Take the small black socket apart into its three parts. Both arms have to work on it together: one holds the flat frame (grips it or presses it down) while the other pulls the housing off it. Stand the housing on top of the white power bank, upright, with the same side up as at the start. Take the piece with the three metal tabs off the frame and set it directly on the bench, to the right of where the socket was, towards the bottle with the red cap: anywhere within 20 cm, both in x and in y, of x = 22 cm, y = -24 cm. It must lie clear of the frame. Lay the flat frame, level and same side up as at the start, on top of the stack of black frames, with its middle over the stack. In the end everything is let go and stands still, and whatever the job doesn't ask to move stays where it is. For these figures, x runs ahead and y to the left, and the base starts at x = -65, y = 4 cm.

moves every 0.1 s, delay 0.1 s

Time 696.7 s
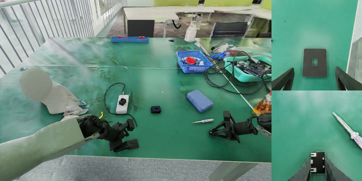C540 R600652351430567525539505592021e663601232 L496647337562577516522502403062e377591262 E500540

R500507501
R500507500
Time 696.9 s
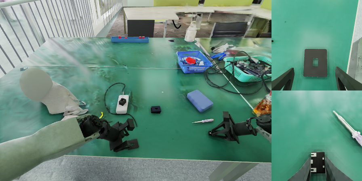C540 R600653351430567525539505592021e663602232 L496647337562577516522502403062e377591262 E500540

R500505501
R500503501
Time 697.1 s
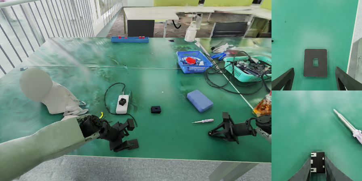C540 R600654351430567525539505592021e663602232 L496647337562577516522502403062e377591262 E500540

R500501501
hold
